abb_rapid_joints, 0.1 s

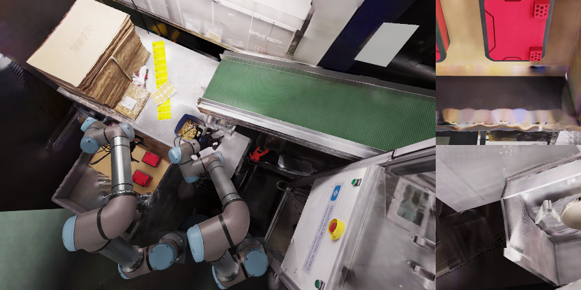R joints 116 -58 99 -153 -148 66, 638 -15 925, 55 -68 -48, 78 63 0, 42. L joints 110 -60 78 -70 -122 146, 496 398 928, -30 -68 -67, 91 -41 0, 87. Camera 274 -37 2114, 24 2 -97, 6 -100 -1
T_ROB_R: MoveAbsJ [116.0,-57.6,99.1,-152.9,-148.0,65.7], vmax, fine, tool0;
T_ROB_R: g_MoveTo 42.3;
T_ROB_L: MoveAbsJ [110.0,-60.4,78.3,-70.5,-122.4,146.2], vmax, fine, tool0;
T_ROB_L: g_MoveTo 87.2;

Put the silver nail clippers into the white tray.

T_ROB_R: MoveAbsJ [116.1,-57.9,99.1,-152.7,-148.0,65.8], vmax, fine, tool0;
T_ROB_L: g_MoveTo 87.6;
